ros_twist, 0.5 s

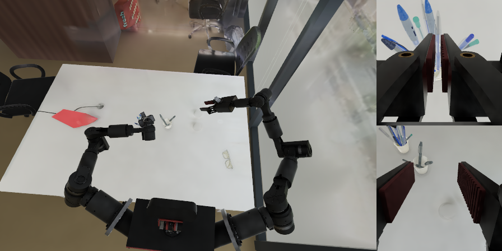R 609 -88 362, 31 68 -67, 91 -43 -1, 47. L 593 316 154, 50 31 -81, 58 -82 5, 5. Camera -91 -42 1367, 48 3 -88, 10 -99 2

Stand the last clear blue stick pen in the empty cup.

right_twist: {linear: {x: 0.000, y: 0.000, z: 0.000}, angular: {x: 0.00, y: 0.00, z: 0.00}}
right_gripper: {position: 0.049}
left_twist: {linear: {x: 0.000, y: -0.001, z: -0.009}, angular: {x: 0.00, y: 0.00, z: 0.00}}
left_gripper: {position: 0.000}
